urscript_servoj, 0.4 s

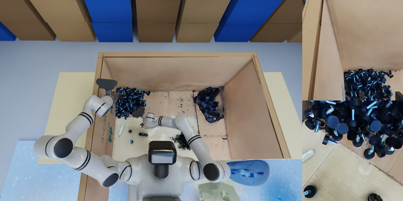R joints 91 121 -157 -45 -102 -53 220, 328 84 27, 17 12 -98, 60 -80 0, 5. L joints -131 -26 37 -109 56 -29 -35, 431 235 378, 56 -7 -82, -12 -99 0, 62. Camera 40 57 1237, 37 -2 -93, -1 -100 2
servoj([1.5843, 2.1172, -2.7410, -0.7939, -1.7751, -0.9263, 3.8432]) # right
rq_move(235) # right
servoj([-2.2872, -0.4584, 0.6489, -1.8968, 0.9805, -0.5136, -0.6166]) # left
rq_move(0) # left

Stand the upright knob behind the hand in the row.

servoj([1.6107, 2.0541, -2.7318, -0.9002, -1.7748, -0.9666, 3.9062]) # right
rq_move(255) # right
